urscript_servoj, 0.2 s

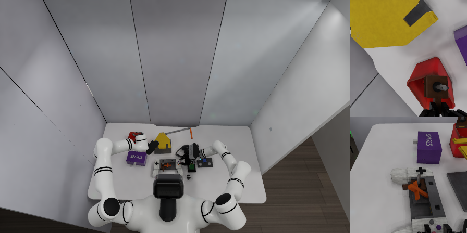R joints 44 94 -124 -43 -69 -62 85, 374 -86 83, 4 66 -75, 100 -5 1, 25. L joints -77 -80 162 75 122 63 -128, 510 213 170, 50 22 -83, -73 63 -27, 10. Camera -121 -16 1337, 57 -2 -82, -1 -100 1
servoj([0.7636, 1.6426, -2.1695, -0.7494, -1.2007, -1.0773, 1.4916]) # right
rq_move(154) # right
servoj([-1.3419, -1.3939, 2.8222, 1.3033, 2.1255, 1.1015, -2.2323]) # left
rq_move(215) # left

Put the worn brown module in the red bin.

rq_move(153) # right
servoj([-1.3248, -1.4631, 2.8929, 1.0570, 2.1164, 0.9456, -1.8715]) # left
rq_move(255) # left
